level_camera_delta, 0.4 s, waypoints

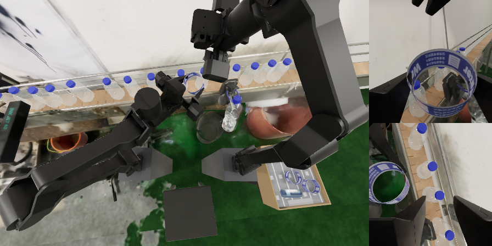R 59 313 315, -33 86 40, 15 -37 92, 31. L 24 394 264, 69 11 71, 71 7 -70, 63. Camera 635, -2 95 31, 100 2 0

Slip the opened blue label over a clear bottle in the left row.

R504493506502503501503 L500500500500501500497
